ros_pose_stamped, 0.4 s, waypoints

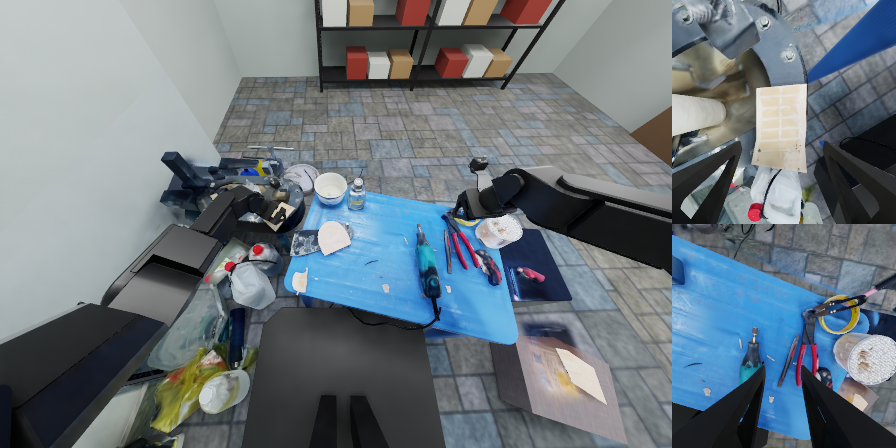R 497 -313 148, 26 3 -96, 13 -99 0, 40. L 619 268 -44, 30 -19 -94, -53 -85 1, 93. Base. Camera 218 25 568, 50 0 -87, 1 -100 0
right_pose: {position: {x: 0.4970, y: -0.3135, z: 0.1478}, orientation: {x: -0.989, y: -0.066, z: -0.133, w: 0.009}}
right_gripper: {position: 0.0403}
left_pose: {position: {x: 0.6188, y: 0.2679, z: -0.0444}, orientation: {x: 0.946, y: -0.269, z: 0.171, w: 0.052}}
left_gripper: {position: 0.0934}
base: {forward: 0.0000, left: 0.0000, turn_left: 0.000}

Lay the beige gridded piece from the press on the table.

right_pose: {position: {x: 0.4971, y: -0.3147, z: 0.1483}, orientation: {x: -0.989, y: -0.065, z: -0.133, w: 0.009}}
left_pose: {position: {x: 0.6222, y: 0.2672, z: -0.0461}, orientation: {x: 0.944, y: -0.272, z: 0.177, w: 0.050}}
left_gripper: {position: 0.0933}
base: {forward: 0.0000, left: 0.0000, turn_left: 0.001}
